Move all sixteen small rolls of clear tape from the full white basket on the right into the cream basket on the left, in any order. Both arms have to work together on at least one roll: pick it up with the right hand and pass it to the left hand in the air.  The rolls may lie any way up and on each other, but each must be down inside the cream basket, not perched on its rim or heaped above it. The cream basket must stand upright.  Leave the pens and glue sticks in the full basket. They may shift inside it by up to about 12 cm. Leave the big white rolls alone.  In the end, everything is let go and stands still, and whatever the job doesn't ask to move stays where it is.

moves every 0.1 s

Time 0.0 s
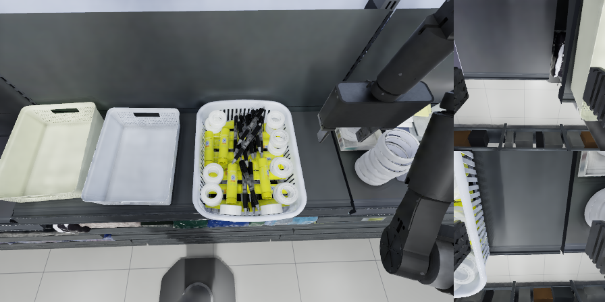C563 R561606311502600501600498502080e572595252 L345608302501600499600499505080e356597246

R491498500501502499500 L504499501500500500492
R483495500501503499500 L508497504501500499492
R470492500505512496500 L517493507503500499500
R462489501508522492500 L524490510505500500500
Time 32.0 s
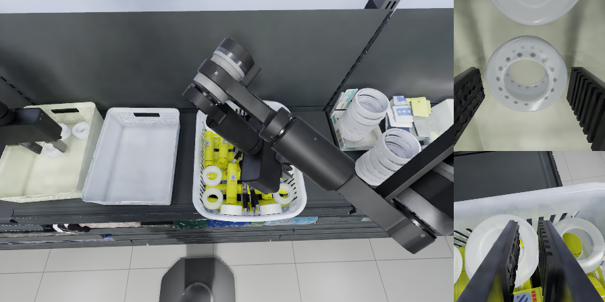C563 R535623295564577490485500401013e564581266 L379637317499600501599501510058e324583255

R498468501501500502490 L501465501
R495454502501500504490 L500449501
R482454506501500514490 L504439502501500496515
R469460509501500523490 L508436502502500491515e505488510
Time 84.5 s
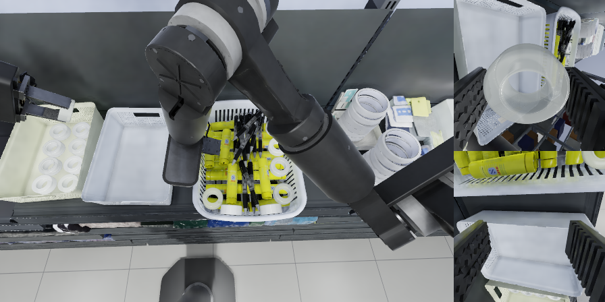C563 R478603299484596524492523403052e559581266 L416595318579561512561421503049e334597243

R513501484485515476500e441493505 L452502516503497531490
R511504481483515477500 L453504516503497531490e488469529
R513507481483515477500 L454508517503497530490e494473525
R515506484484515476500e458495496 L458512516503496530490
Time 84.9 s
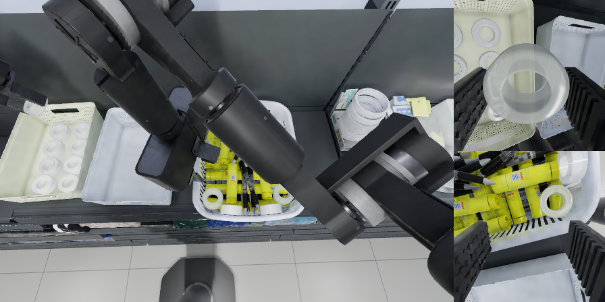C563 R487605292528596498471507404052e537577267 L393599324538591517592461506049e327584255

R514509485484515475500e459499492 L460520515502496530490
R511513481483515476500 L463526515502497530490
R512520484487512482500 L474533513501498522490
R513528486491508487500 L484536510501499514490
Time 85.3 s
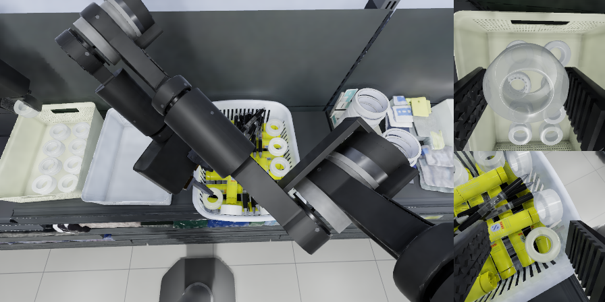C563 R494612286554580473454501411052e526576264 L380610330502598519599496511049e327578260

R509524492496504493500e492515485 L492528506500499507490
R504519495e492516484 L498519502e504508495
R498510496 L499509501e504507496
R500503498 L501503499
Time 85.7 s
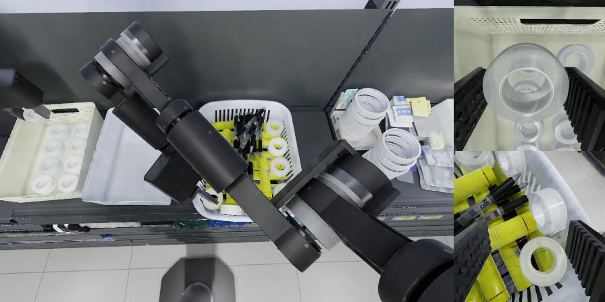C563 R495618283556577470452501412052e524581260 L378618331497598519599501511049e328580259

hold
hold
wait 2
R498504501500500502474 L500505500
R496508502501500503474 L500509500
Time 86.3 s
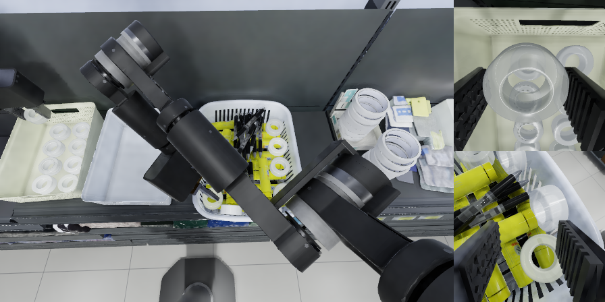C563 R495619284555578470452501412033e524582260 L379618331497598519599501511049e328580259

R496512502503500505488 L499516499
R496516502505500508500 L499521499
R498517501503500505500e498517484 L500523498
R501518499e493514484 L499523498
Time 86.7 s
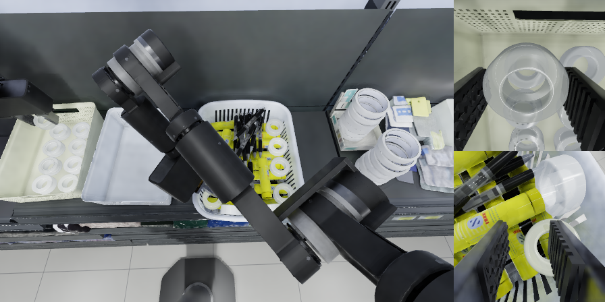C563 R494625286549583475453501412027e525586256 L379626331498598519599500511049e328583256

R499516497 L499519498
R499512498 L499516499
R500508499 L500511500
R500505499 L500507499
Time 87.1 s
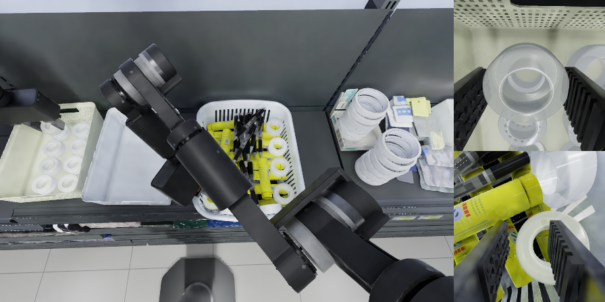C563 R494629285549583474453501412027e524588254 L378631331498598519599500511049e328585255

R500502500500500500480 L500503499500500500514
R500501500500500500480e495504494 L500501500500500500509
R500501500500500500493e495504494 L500500500
R499501498500501501493
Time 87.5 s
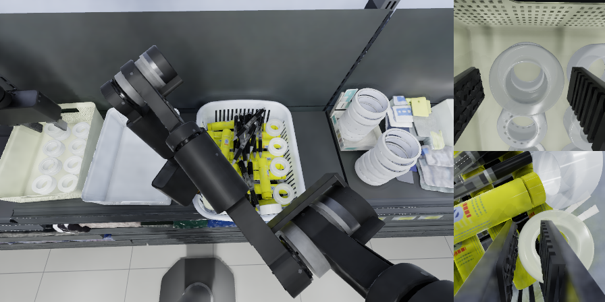C563 R494630285549583474453501412015e523589252 L378632331498598519599500511058e328585254

R500500500500500500493
hold
hold
hold
R500492500 L500492499
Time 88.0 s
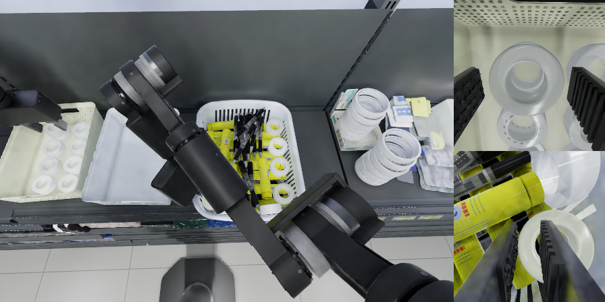C563 R493629285549583474453500412015e523588253 L378632331498598519599500511058e328585255

R500484500 L500483498
R499464501500500501490 L501462495500500499515
R499448502 L501445493500500499515
R492451509503499515490 L510440493501502487505
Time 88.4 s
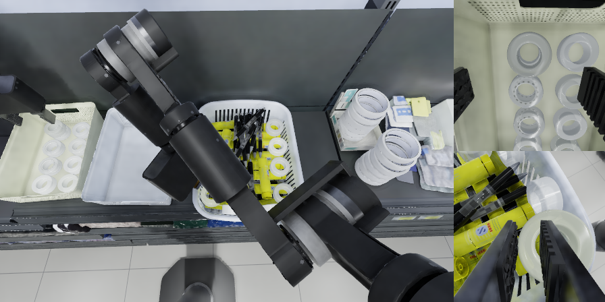C563 R492614285545585474453498412015e523585256 L380616327501598518599497510073e327582257

R485459514504498527490 L519442491500503475500e498503495
R482470516503498531490 L525454489499503469500e503515487
R480478518503498532490 L534465488499504466500
R479484519503498532490 L539477487498504466500
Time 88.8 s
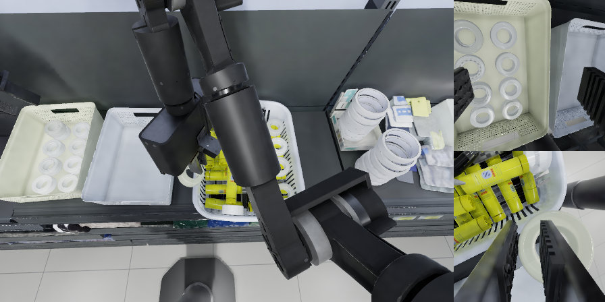C563 R483602292504597478462481409015e523585257 L392598323545588516588453504073e328587252

R477488519503498532490 L542484487498503466500
R476491520502498532490 L545491486497503466500
R476493520502498531490 L546496486497504466500
R476495520502498531490 L546499486497504466500e542532465
